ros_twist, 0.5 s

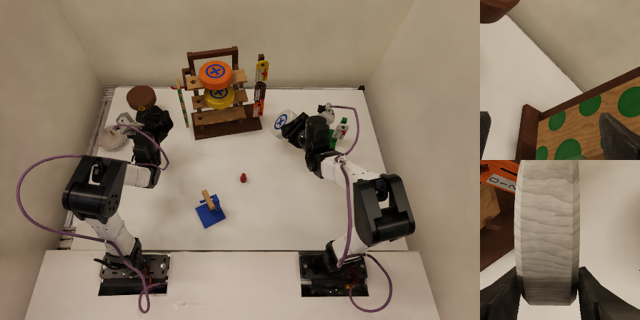R 433 -186 152, 90 16 -41, -14 -77 -62, 34. L 466 267 163, 98 19 -3, 15 -66 74, 71. Camera -166 -8 964, 50 -1 -86, 0 -100 1

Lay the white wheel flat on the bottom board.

right_twist: {linear: {x: -0.022, y: 0.098, z: -0.013}, angular: {x: 0.41, y: 0.01, z: 0.08}}
right_gripper: {position: 0.000}
left_twist: {linear: {x: 0.017, y: 0.049, z: -0.023}, angular: {x: -0.43, y: -0.05, z: 0.04}}
left_gripper: {position: 0.072}
